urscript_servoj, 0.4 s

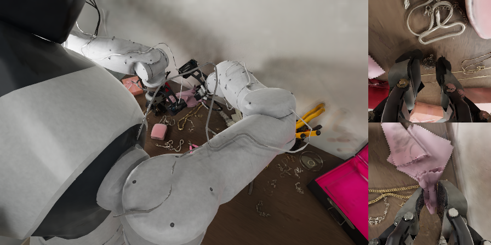R joints -3 -80 -26 -56 -18 -24 20, 526 48 72, 20 55 -81, 98 -17 13, 16. L joints 26 -59 -5 -82 44 -42 -65, 398 154 16, 0 -1 -100, -99 12 0, 17. Camera -79 -331 846, 48 35 -80, 60 -80 0
servoj([-0.0459, -1.3881, -0.4622, -0.9837, -0.3160, -0.4112, 0.3456]) # right
rq_move(220) # right
servoj([0.4488, -1.0260, -0.0883, -1.4395, 0.7727, -0.7307, -1.1348]) # left
rq_move(219) # left

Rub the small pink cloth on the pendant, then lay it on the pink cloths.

servoj([-0.0493, -1.3945, -0.4601, -0.9765, -0.3149, -0.4101, 0.3503]) # right
rq_move(252) # right
servoj([0.4353, -1.0286, -0.0660, -1.4278, 0.7724, -0.7264, -1.1245]) # left
rq_move(245) # left
